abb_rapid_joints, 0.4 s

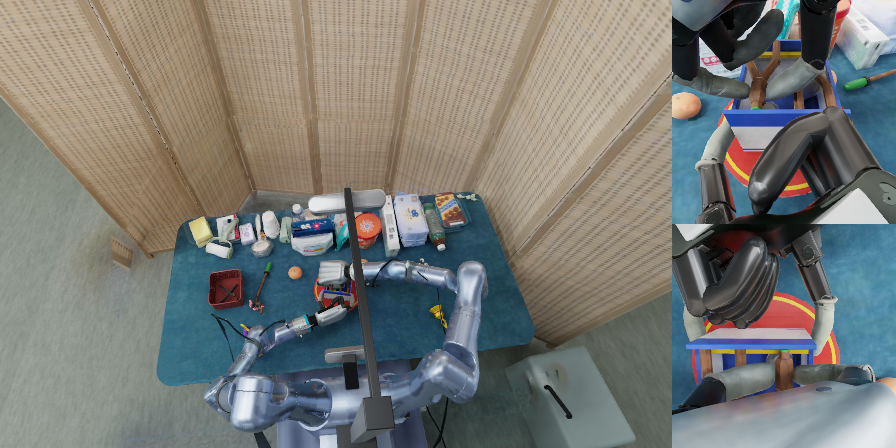R joints 61 -82 42 -85 -41 -12 -77, 383 28 145, -16 5 -99, 21 98 1, 12, tips -7 96 112, -23 114 142, -32 80 99, -43 85 79, -59 88 69. L joints -11 -117 -57 -72 -145 51 38, 364 11 116, 84 -18 -50, -22 -98 -1, 94, tips 19 72 138, 29 156 143, 27 81 76, 46 85 70, 60 86 57. Camera -117 35 1324, 54 -3 -84, -8 -100 -2
T_ROB_R: MoveAbsJ [60.7,-82.1,41.8,-85.1,-41.1,-12.5,-76.9], vmax, fine, tool0;
T_ROB_R: g_MoveTo 11.7;
T_ROB_R: Set_thumb [-7.1,95.6,111.7];
T_ROB_R: Set_index [-22.8,114.5,142.4];
T_ROB_R: Set_middle [-31.8,79.7,99.4];
T_ROB_R: Set_ring [-43.0,84.8,78.6];
T_ROB_R: Set_little [-59.3,87.9,68.6];
T_ROB_L: MoveAbsJ [-11.2,-117.3,-57.4,-72.0,-145.2,50.6,38.0], vmax, fine, tool0;
T_ROB_L: g_MoveTo 93.8;
T_ROB_L: Set_thumb [18.7,72.2,138.4];
T_ROB_L: Set_index [28.7,155.9,142.9];
T_ROB_L: Set_middle [27.2,81.0,75.8];
T_ROB_L: Set_ring [45.7,85.3,70.0];
T_ROB_L: Set_little [60.3,85.8,57.4];

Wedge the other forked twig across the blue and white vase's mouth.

T_ROB_R: MoveAbsJ [60.8,-83.2,43.2,-82.3,-40.4,-16.0,-77.5], vmax, fine, tool0;
T_ROB_R: g_MoveTo 0.0;
T_ROB_R: Set_thumb [-7.2,95.6,111.9];
T_ROB_R: Set_index [-22.8,115.1,142.6];
T_ROB_R: Set_little [-59.4,87.9,68.6];
T_ROB_L: MoveAbsJ [-11.2,-117.3,-57.4,-72.0,-145.3,50.5,37.9], vmax, fine, tool0;
T_ROB_L: g_MoveTo 49.5;
T_ROB_L: Set_thumb [18.7,72.1,138.4];
T_ROB_L: Set_index [28.8,155.5,143.0];
